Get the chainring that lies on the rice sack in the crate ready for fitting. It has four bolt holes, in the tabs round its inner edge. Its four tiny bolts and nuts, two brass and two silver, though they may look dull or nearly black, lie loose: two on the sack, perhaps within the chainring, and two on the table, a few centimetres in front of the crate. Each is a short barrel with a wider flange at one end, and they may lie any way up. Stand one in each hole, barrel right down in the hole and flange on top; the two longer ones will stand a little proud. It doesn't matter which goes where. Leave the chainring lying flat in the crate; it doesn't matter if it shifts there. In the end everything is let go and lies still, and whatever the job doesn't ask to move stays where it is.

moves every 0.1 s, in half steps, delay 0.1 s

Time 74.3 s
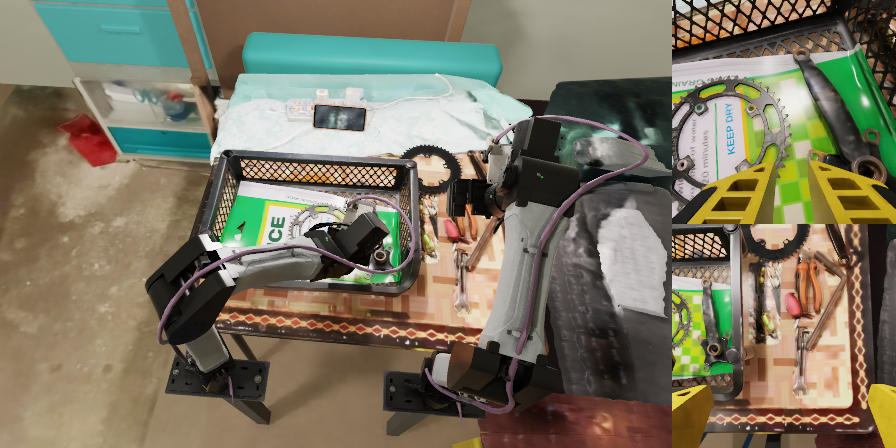C558 R572658355506587548600498490094 L516705365518568572596505472019

L498462442518480492500
L502462426520480492500
L502464440516484492500
L496468446516482492500
L494468446518480492500
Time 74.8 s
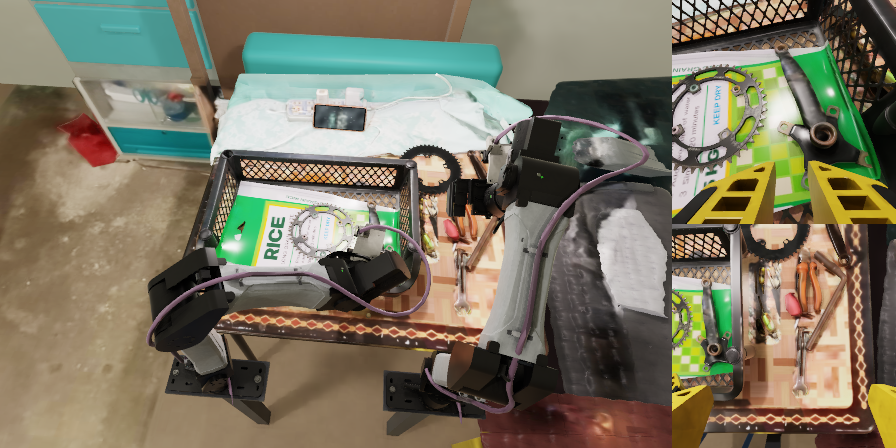C558 R572658355506587548600498490094 L519704354515562577597505477019

L504470430520480492500
L506472446516486492500
L506484452516484494500
L504496452518482494500
L514502436520484494500
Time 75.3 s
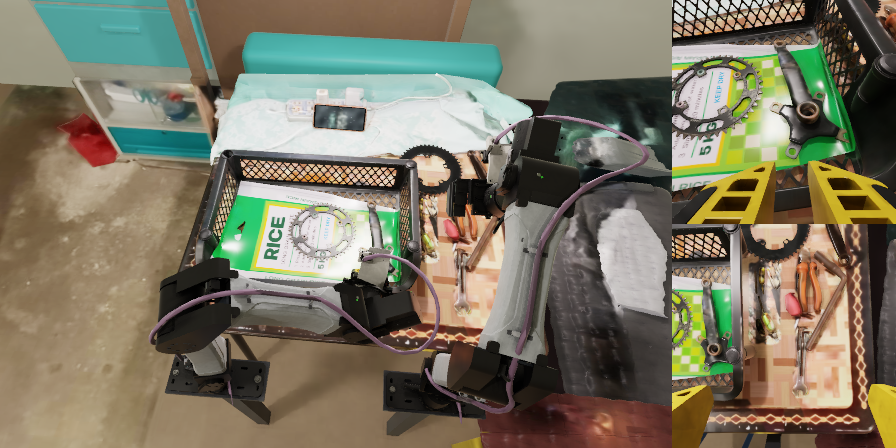C558 R572658355506587548600498490094 L522704339512554583598504483019

L512498448516488494500
L498486480512488494500
L488474504510488494500
L490470510508490496500
L494472508506494498500
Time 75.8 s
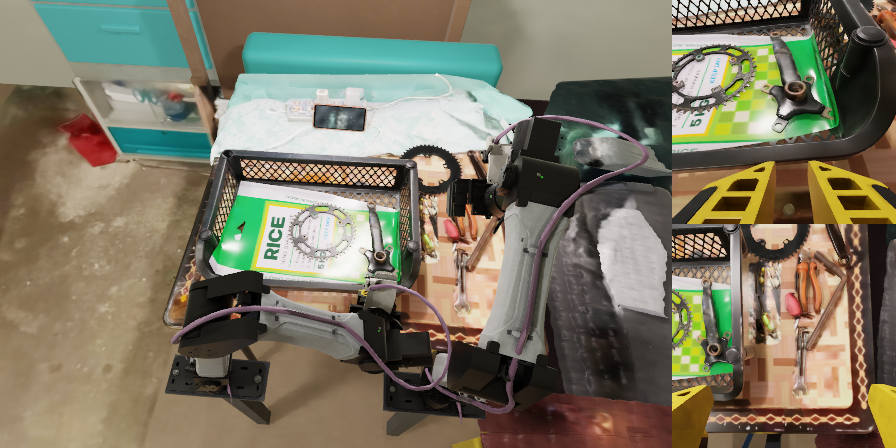C558 R572658355506587548600498490094 L524706333511551585599502486019

L496474508506496498500
L496476508506496500500
L496476508506496500500
L496476508506496500500
L496476508506496500500
L498476508506496498500
L498480506506498498500
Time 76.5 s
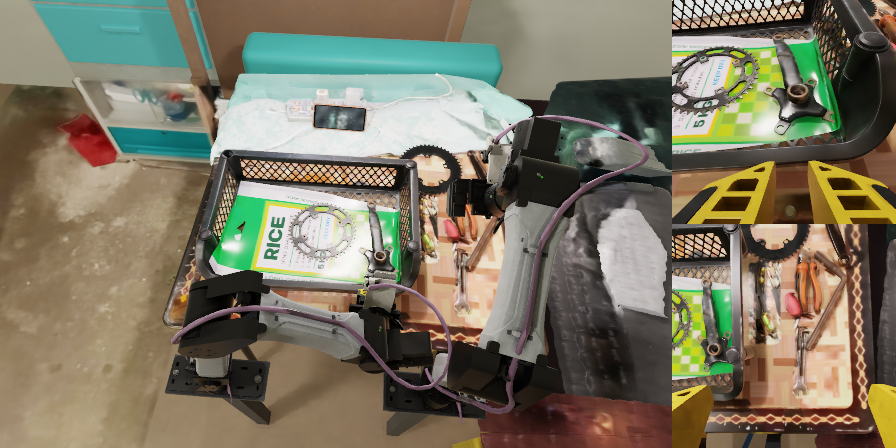C558 R572658355506587548600498490094 L524705333511550586599502486019

L496484506
L496484506
L496484506
L496486506
L494486504
L496486504
L496486506
L496486504
L494486504
L494486504
L496486504
L496486506
L496486506
L494486504
L496490504
L498496502500500500500
L500500500
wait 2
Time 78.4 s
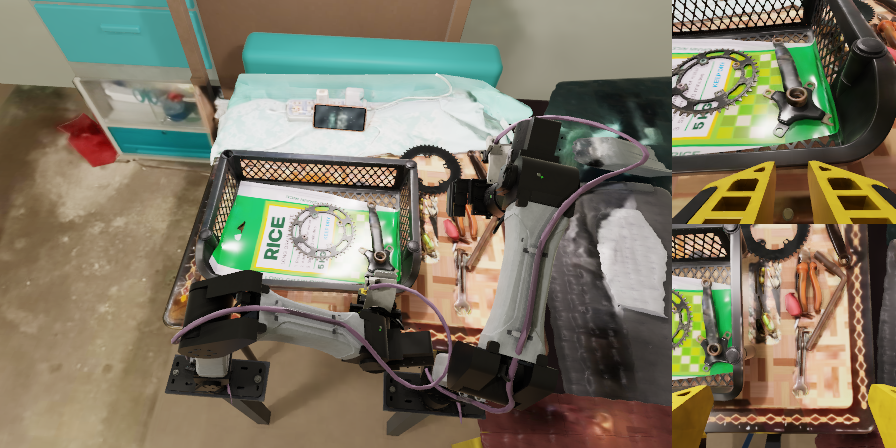C558 R572658355506587548600498490094 L524705334511550586599501486019

hold
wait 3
L504496488498516502500
L512494476496534502500
L516502466492548500500
L528502460488556494500
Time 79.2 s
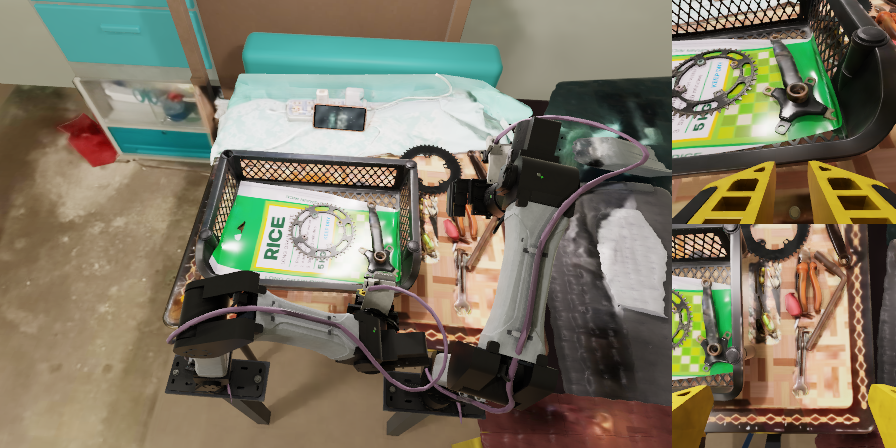C558 R572658355506587548600498490094 L522707332519552583597505475019

L540508460490562490500
L546516462490564490500
L544534472494560490500
L544538480494554488500
L540524490496540486500
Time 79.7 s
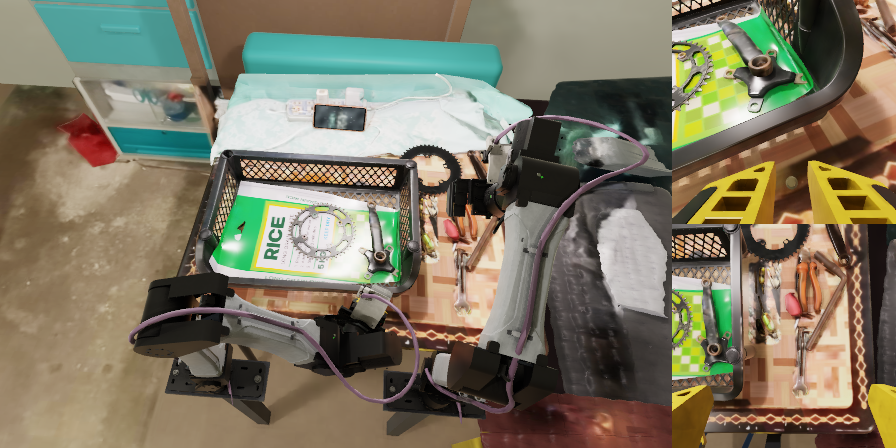C558 R572658355506587548600498490094 L523716328540557572585505448019

L538516492498528484500
L536512492498520482500
L524520494498514486500
L516522498498510488500
L516512498498508488500
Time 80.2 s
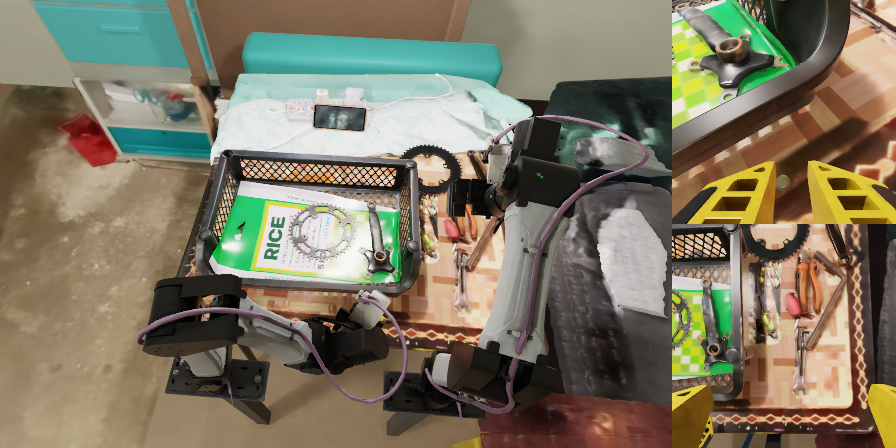C558 R572658355506587548600498490094 L524723328549556567580503440019

L514504500500504488500
L510500502502502490500
L504500506504500490500
L500502508506498492500
L496502512506496494500
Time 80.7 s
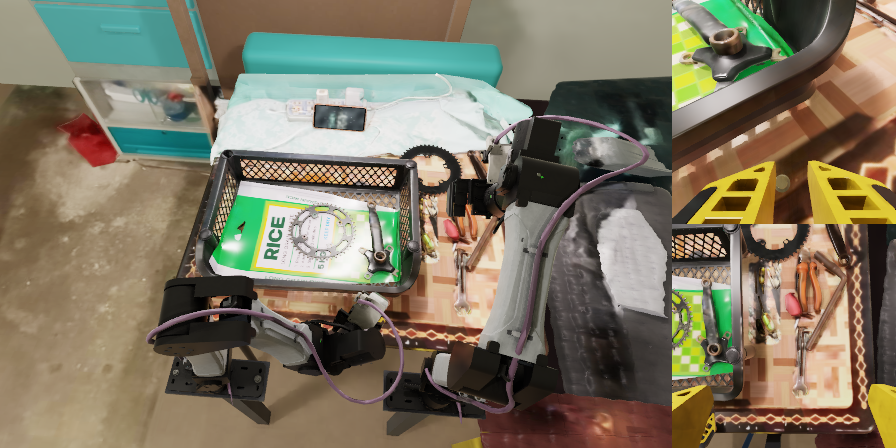C558 R572658355506587548600498490094 L524725329550554568580502440019

L500496510506496494500
L504492508504498492500
L506490506504498492500
L504492504502500494500
L504494504
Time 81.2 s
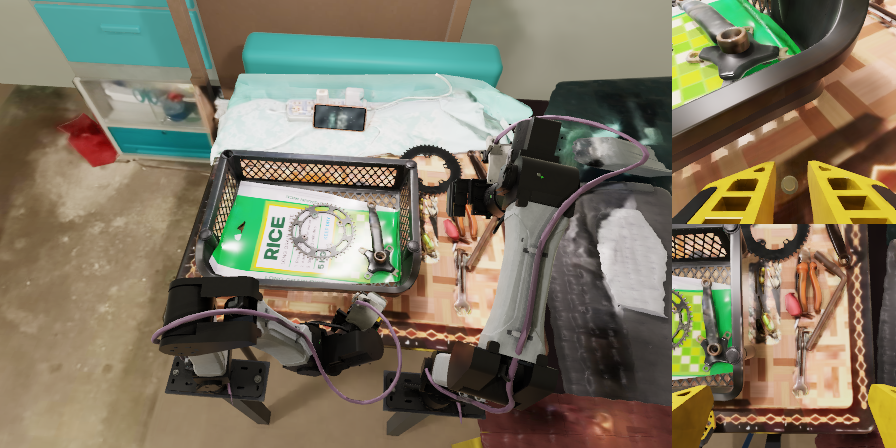C558 R572658355506587548600498490094 L524725330549553569581502441019

L504494502
L504494502
L504494502
L504494502
L504494502
L504494502
L504494502
L504496502
L502496500
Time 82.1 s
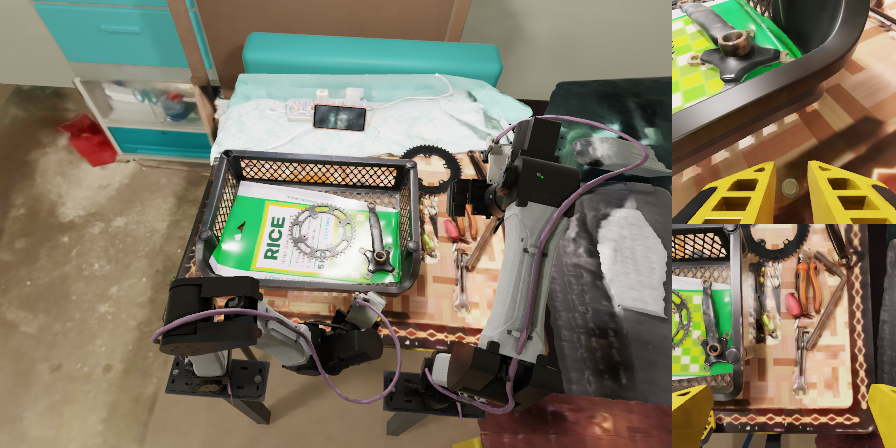C558 R572658355506587548600498490094 L524725330550552570581502441019

hold
hold
hold
L500504498
L500510498
L498516498
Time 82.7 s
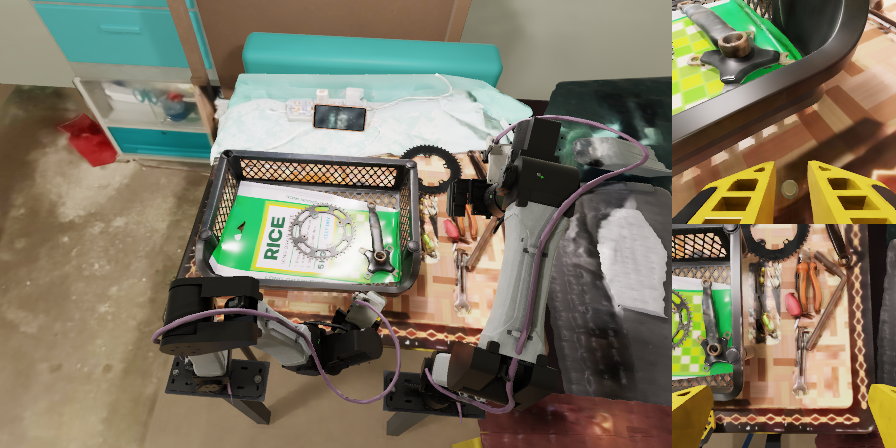C558 R572658355506587548600498490094 L524725330550551570581501441019

L500516498
L500510498
hold
hold
hold
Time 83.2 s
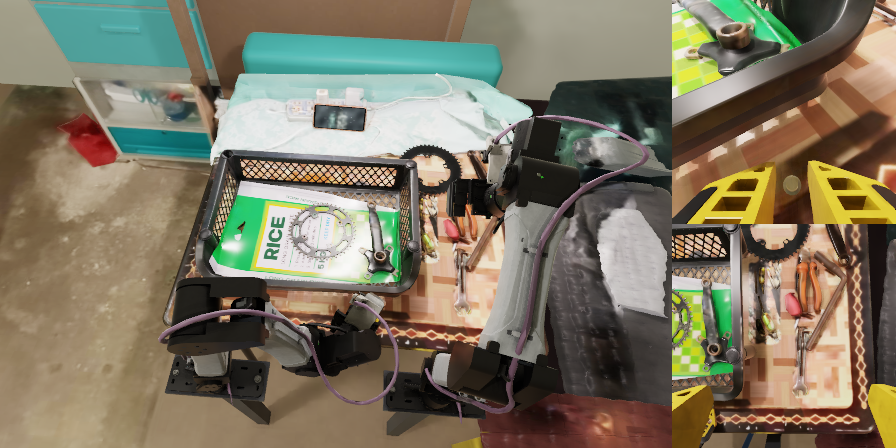C558 R572658355506587548600498490094 L523727330550551570581501441019

hold
hold
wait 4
L498506500
L496510500
L496510500
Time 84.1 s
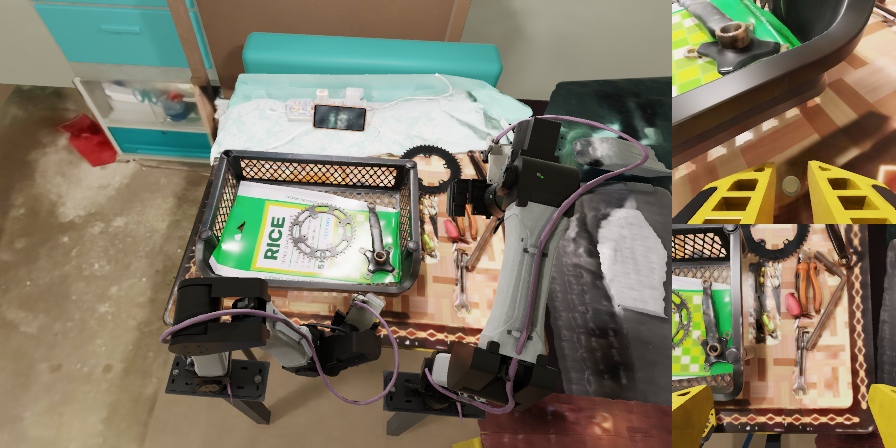C558 R572658355506587548600498490094 L523728330550552570581502441019

L500504500
hold
L504496500
hold
hold
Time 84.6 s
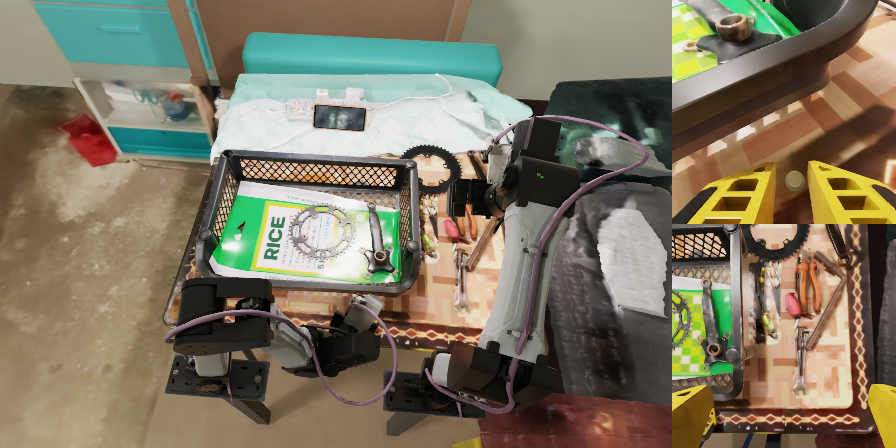C558 R572658355506587548600498490094 L523729330550552570581502441019

L502498500500500498495
L502498500500500498495
L502498500500500500493
L500500500500500500494
L500500500500500500495
L500500500500500500495
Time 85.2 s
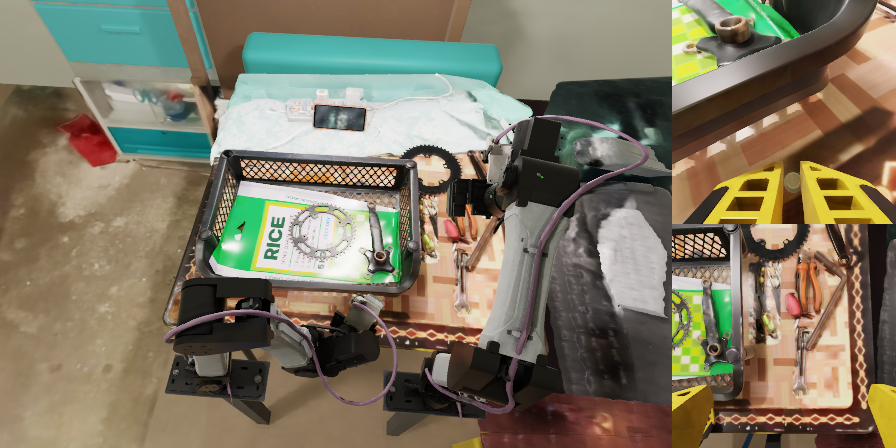C558 R572658355506587548600498490094 L523728330550551570581501441008

L500500500500500500495
L500500500500500500495
L500500500500500500495
L500500500500500500495
L500500500500500500506
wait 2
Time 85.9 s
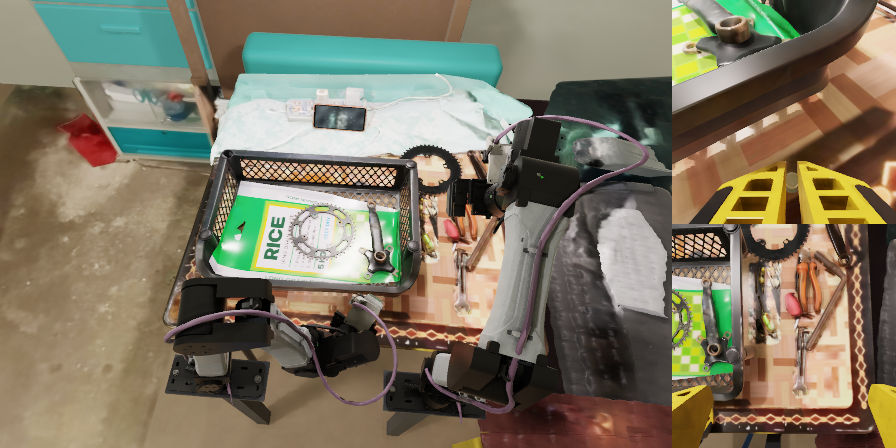C558 R572658355506587548600498490094 L523728330550551570581501441007

hold
L502488500500500496500
L506476500502500492500
L510456500502500484500
L516436502502500478500
L510418496490492488500
L502412492480484502500
L494422494468478514500
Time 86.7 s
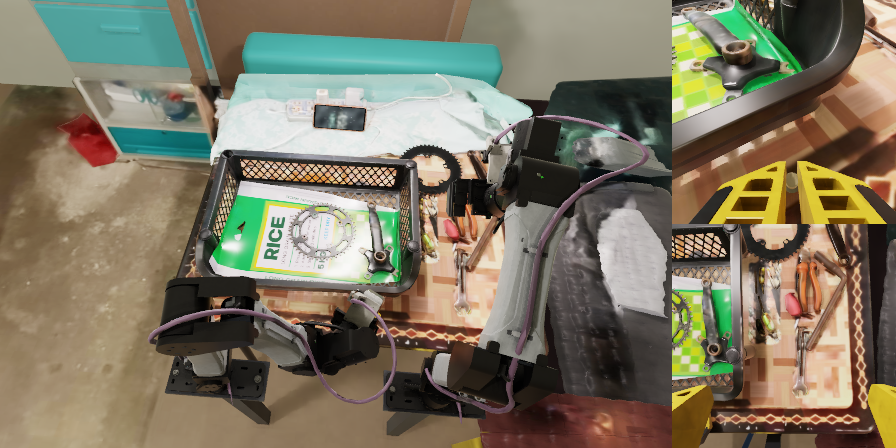C558 R572658355506587548600498490094 L525718330552549570582494444007

L482446494460478524500
L460486498452480536500
L448508500446482540500
L444506510442478538500
L446500512442476534500
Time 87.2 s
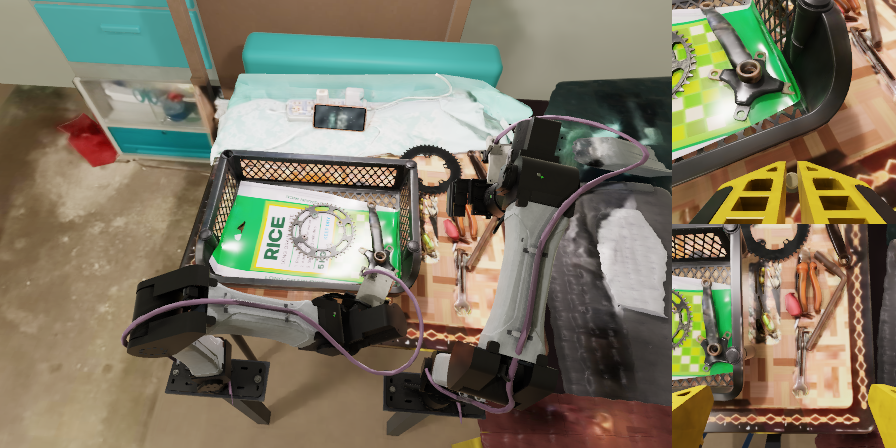C558 R572658355506587548600498490094 L525707333534572561591491459007

L450502512442476532500
L448506510442476530500
L450508510440476528500
L452504510440476524500
L456502510440476520500
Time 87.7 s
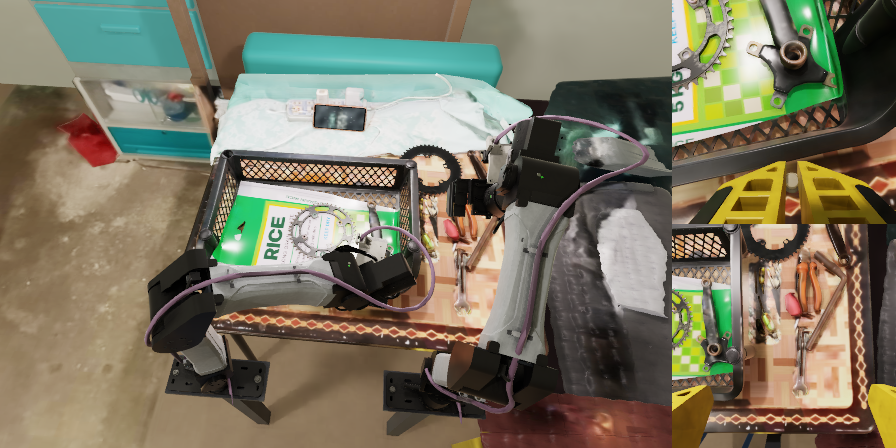C558 R572658355506587548600498490094 L520706340516589543597494477007

L458500506440476516500
L460498506438476514500
L462498506438476512500
L464496508438476508500
L464496508438478506500
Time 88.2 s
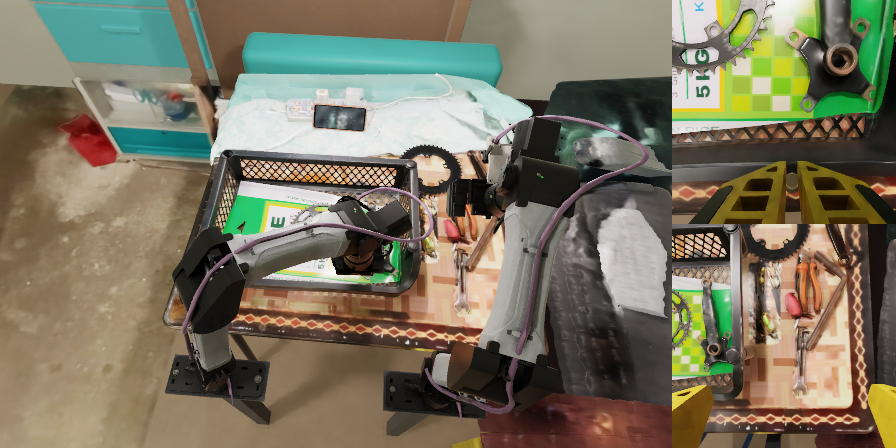C558 R572658355506587548600498490094 L515706349506599516600495497007

L464494512436478504500
L464494514436480502500
L462498524444484498500
L458500530450488498500
L464496520460492498500
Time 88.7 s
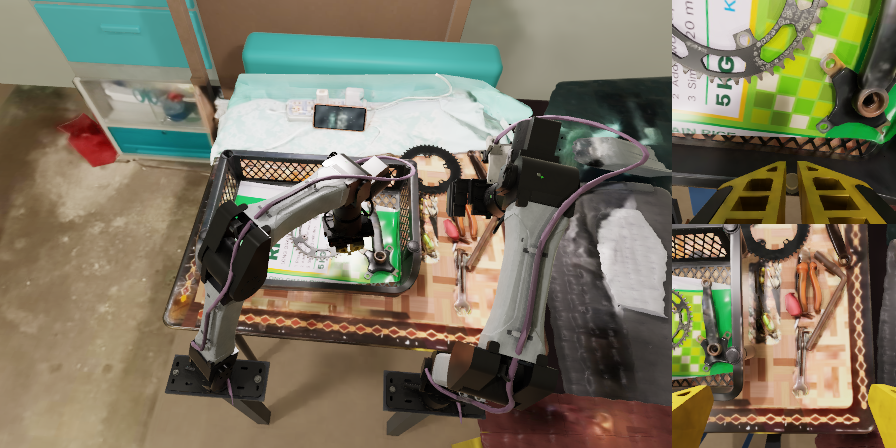C558 R572658355506587548600498490094 L509707361505599489599496514007

L468498526470498498500
L466502530476502498500
L464506542480502498500
L468504530484502498500
L468510532486502500500
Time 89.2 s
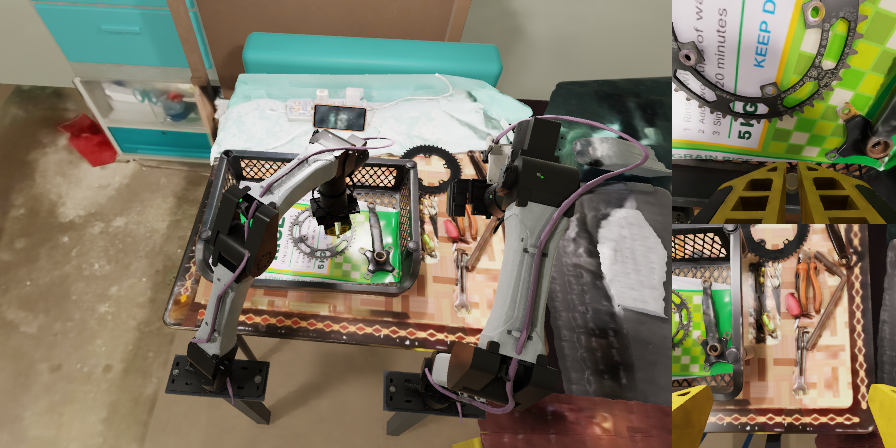C558 R572658355506587548600498490094 L503711375507598481598497518007

L472514532486504500500
L472520544488504500500
L470520536488502500500
L472526518488502502500
L482524504488502500500
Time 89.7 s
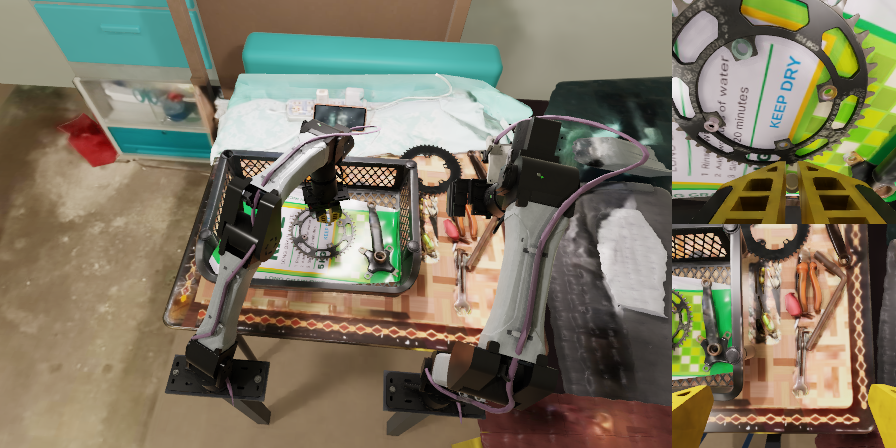C558 R572658355506587548600498490094 L499716384507598480598496518007

L492524500490502500500
L494526502492502500500
L494520500492500500500
L490516500494500502500
L488514498494500504500
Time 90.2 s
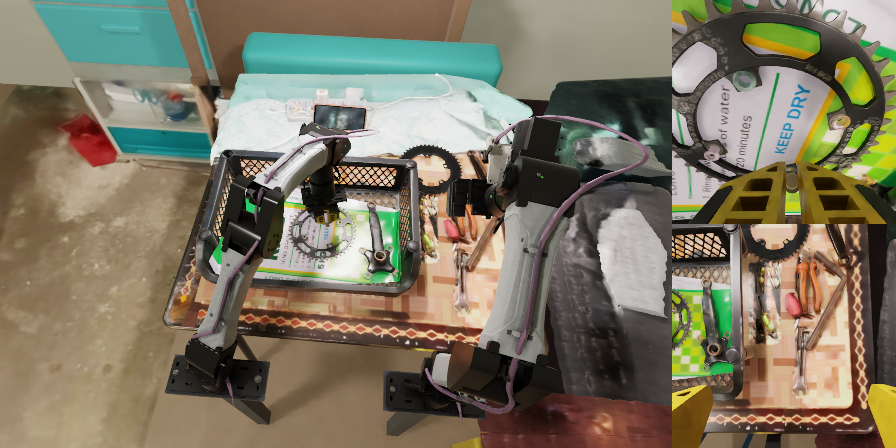C558 R572658355506587548600498490094 L499721386507598480599497516007

L486514496494500504500
L482518494494500506500
L480520494494500508500
L480518490492500508500
L484512488490500506500
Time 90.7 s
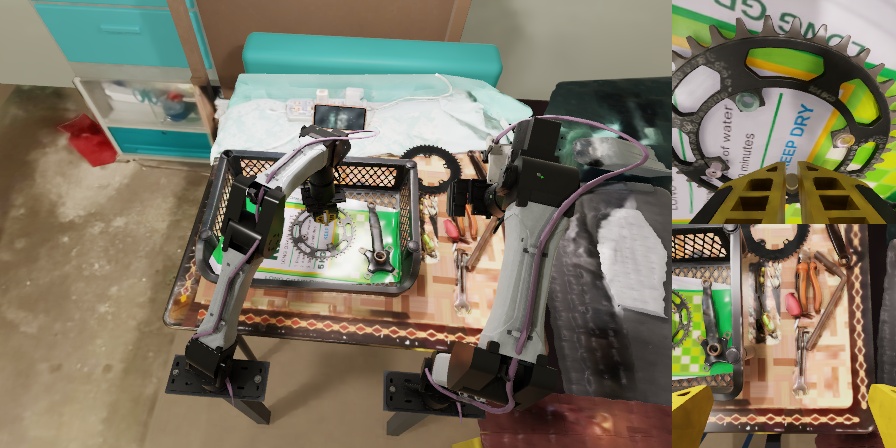C558 R572658355506587548600498490094 L498723388504598483599499515007

L486510486490500504500
L486508484488498504500
L488506484488498502500
L488506482488498502500
L488504482488498502500
L488504482488498502500
L488504482488498502500
L488504482488498502500
L488504482488498502500
L488504482488498502500
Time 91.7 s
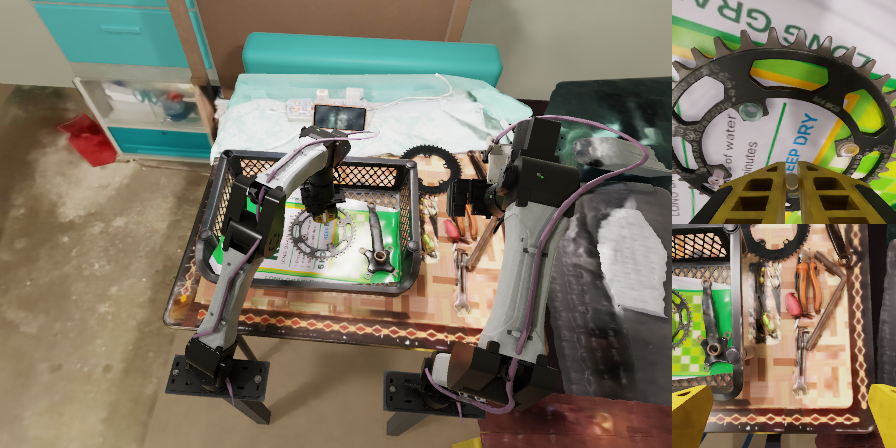C558 R572658355506587548600498490094 L497724388503598482599500516007

L492504482490500502500
L496502486492500502500
L500500488
L502500490
L502498492
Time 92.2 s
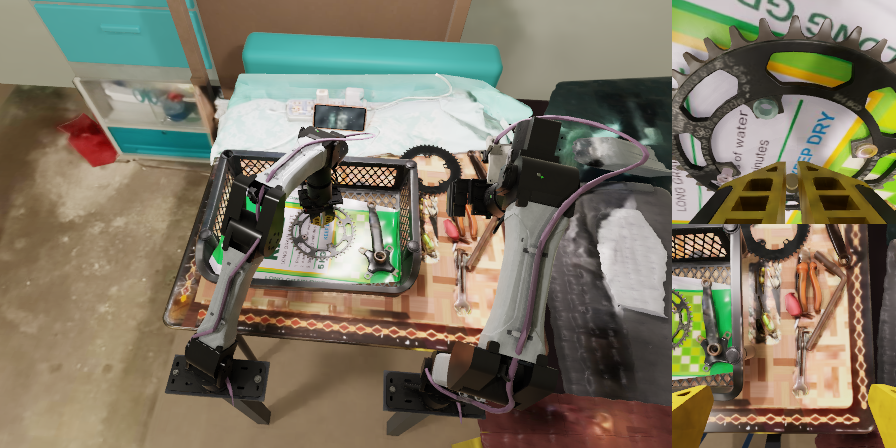C558 R572658355506587548600498490094 L496725387502598479599502516007

L504496494
L504496494
L504496496
L504496498
L504496498
L504496498
L504496498
L506496498
L506496498
L504502500
L504506500
L504512500
L504518502
L504518502
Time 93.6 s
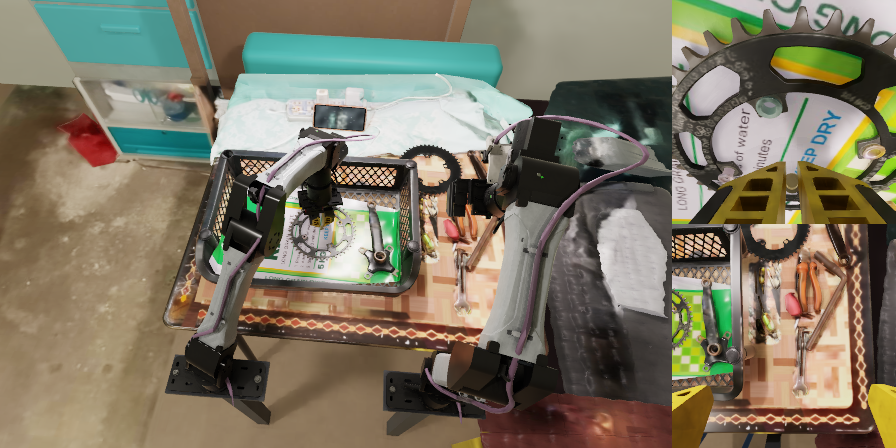C558 R572658355506587548600498490094 L495726387501598478599503516007

L504512502
L504508502
L504504502
L504502500
L502502500
L502502500
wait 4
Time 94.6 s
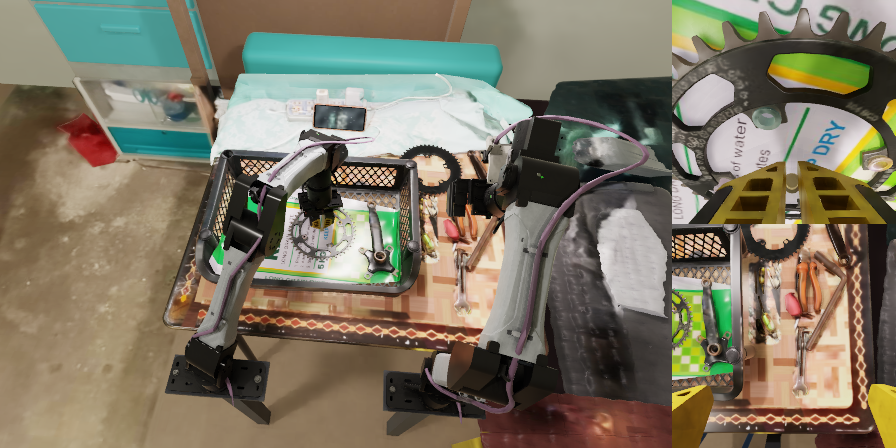C558 R572658355506587548600498490094 L495728387501598478599503516007

hold
hold
hold
hold
L500498500502500500514
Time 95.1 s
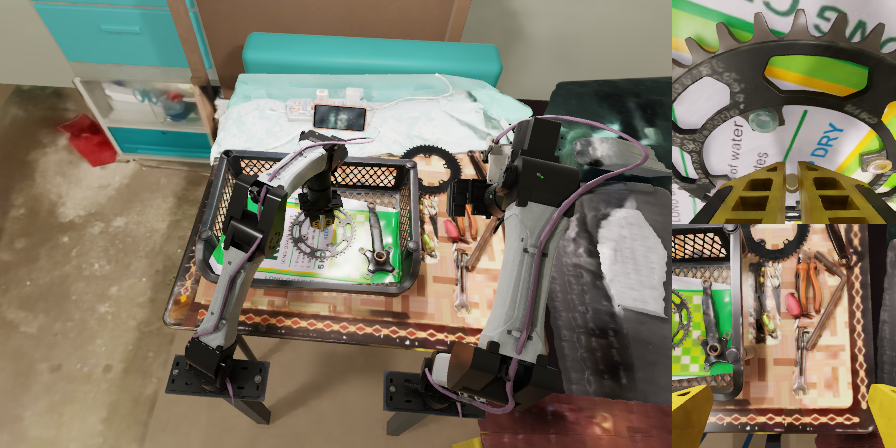C558 R572658355506587548600498490094 L496728387502598478599502516007

L500498500502500500512
L500498500502500500508
L502492504
L502492504
L502492504
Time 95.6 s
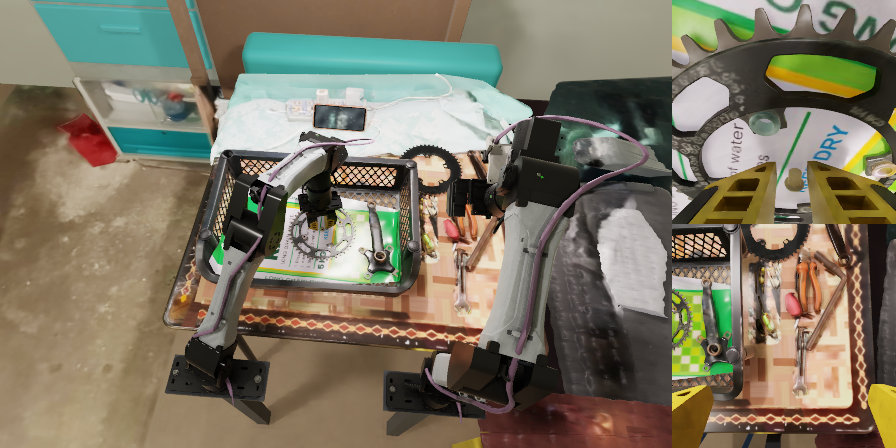C558 R572658355506587548600498490094 L496728387502597478599502516018

L502492504
L502492504
L502492504
L502492504
L502492504
L502492504
L502494504
L502492504
L502492504
L502492504
L502492504
L502494504
L502494504
L502494504
L502494504
L502494504
L502494502
L502494504
L502494502
L502494504
L502494504
L502494504
L502494502
L502494502
L502494502
L502482506504502498500
L504470508508502496500
L506450510512500492500
L506434510516500492500
L498438510528502498500
L490454510538502508500
L486474508544502516500
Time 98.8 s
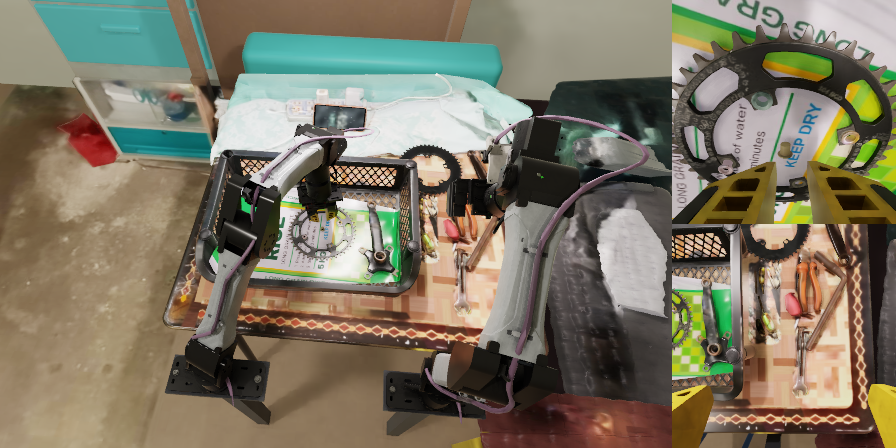C558 R572658355506587548600498490094 L495719388505599489599497515018

L490488512550500518500
L496492518554500516500
L498490522558498514500
L500484528562498512500
L504480528564496510500
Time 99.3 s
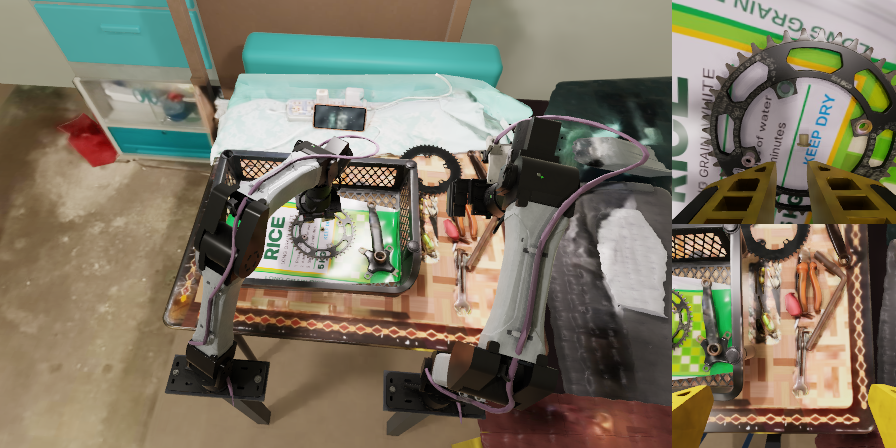C558 R572658355506587548600498490094 L493717386495598517599503512018

L506478528564496510500
L508478528564496508500
L508478526564496508500
L508478524566494508500
L508478524566494506500
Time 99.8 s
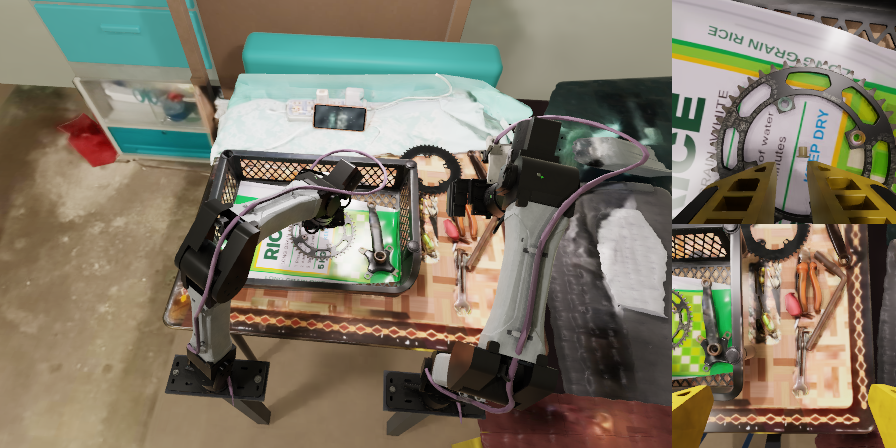C558 R572658355506587548600498490094 L494716386489585551599506511018

L510476522568494504500
L508478522568494504500
L506480522568494504500
L504490522560494502500
L500498520550494500500
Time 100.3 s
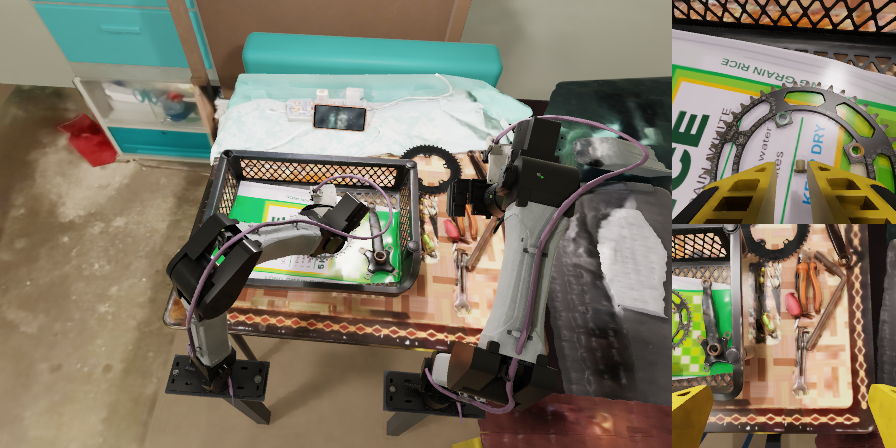C558 R572658355506587548600498490094 L494718386486565575599507512018

L500496520538494498500
L504502516526496496500
L508510510514500496500
L508522502506502498500
L506530496
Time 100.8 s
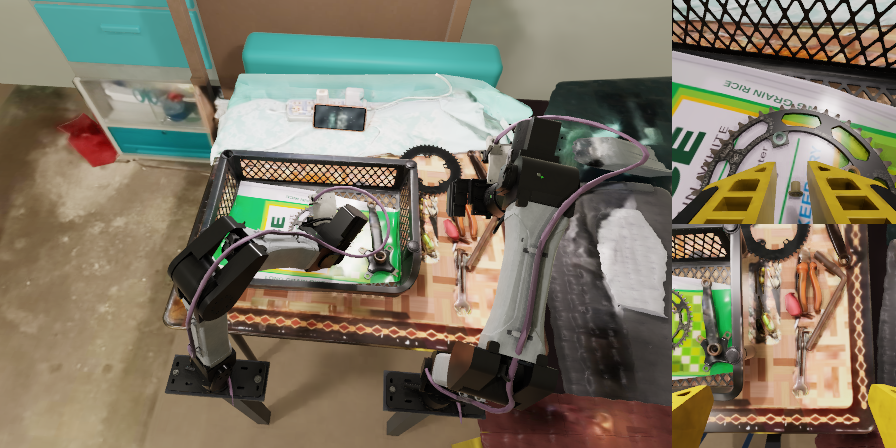C558 R572658355506587548600498490094 L495717388488556582599501514018

L506538494498504502500
L508540492496506502500
L506538492496506502500
L506532492
L504528494
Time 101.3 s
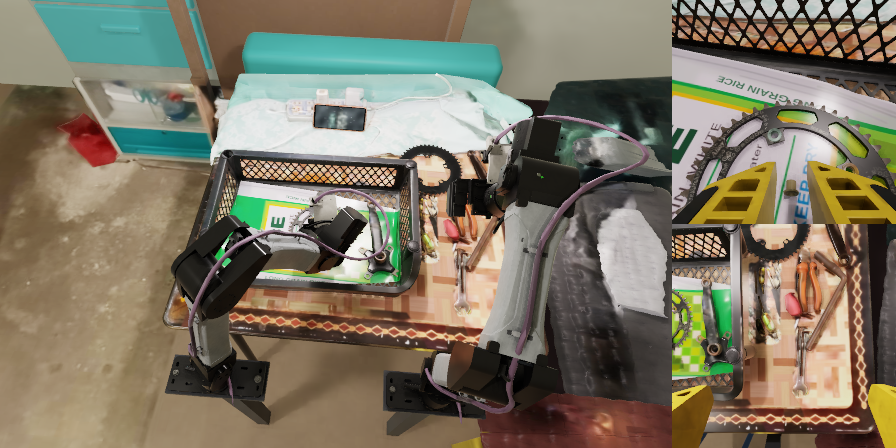C558 R572658355506587548600498490094 L496719388489556582599500513018

L504526494
L502526494
L502526494
L502526494
L502526494
L502526494
L502526494
L502524492
